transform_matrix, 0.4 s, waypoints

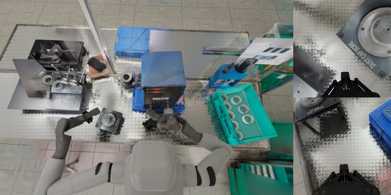R 295 64 69, 13 77 -62, 87 -38 -30, 0. L 336 432 117, 44 -13 -89, -80 -51 -32, 0. Camera 77 26 1145, 37 2 -93, 3 -100 -1
right matrix: 0.471 0.873 0.126 0.295 0.503 -0.383 0.775 0.064 0.724 -0.302 -0.620 0.069; gripper: 0.000
left matrix: 0.412 -0.797 0.442 0.336 -0.850 -0.511 -0.128 0.432 0.328 -0.323 -0.888 0.117; gripper: 0.000

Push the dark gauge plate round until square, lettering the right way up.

right matrix: 0.439 0.893 0.098 0.283 0.492 -0.330 0.805 0.147 0.751 -0.306 -0.585 0.061
left matrix: 0.350 -0.843 0.408 0.339 -0.894 -0.431 -0.124 0.432 0.281 -0.321 -0.905 0.105
